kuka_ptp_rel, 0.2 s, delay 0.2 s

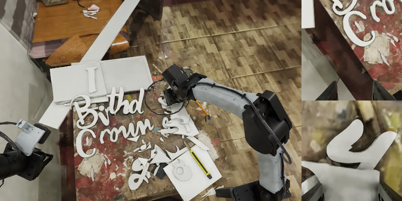R joints 27 127 93 -38 8 22, 448 -109 24, 34 2 -94, 6 -100 1, 57. L joints 24 81 80 -78 19 57, 268 370 215, 30 -22 -93, -57 -82 1, 39. Camera 96 83 803, 42 -10 -90, -23 -97 0

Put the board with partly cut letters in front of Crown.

R: PTP_REL {A1 -0.09, A2 -0.71, A3 2.02, A4 -2.76, A5 -0.20, A6 -0.62}
R: GRIP(52.7)
